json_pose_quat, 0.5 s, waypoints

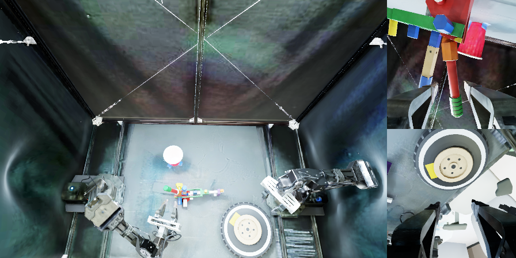R -82 -295 269, -28 14 -95, -76 -63 13, 42. L -58 113 142, 96 -26 -12, 22 94 -26, 36. Camera -213 27 1238, 44 -1 -90, 1 -100 2
{"right": {"position": [-0.082, -0.295, 0.269], "rotation": [0.002, -0.890, 0.427, 0.159], "gripper": 0.042}, "left": {"position": [-0.058, 0.113, 0.142], "rotation": [0.640, -0.003, 0.749, -0.174], "gripper": 0.036}}

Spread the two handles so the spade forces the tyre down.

{"left": {"position": [-0.051, 0.100, 0.143], "rotation": [0.652, -0.128, 0.736, -0.132]}}
